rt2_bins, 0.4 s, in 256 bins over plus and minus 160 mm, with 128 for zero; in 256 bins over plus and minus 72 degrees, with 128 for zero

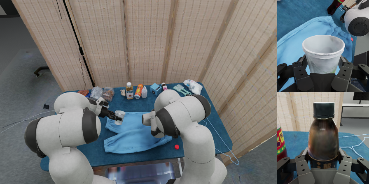R 421 -341 113, 5 -96 -27, -100 -6 1, 55. L 450 144 170, -1 -78 -62, -75 -41 52, 61. Camera -107 28 1098, 65 -3 -76, -6 -100 -1

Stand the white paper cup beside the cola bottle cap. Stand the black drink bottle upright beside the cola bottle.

0 129 129 117 128 128 128 209 128 128 128 128 128 128 192
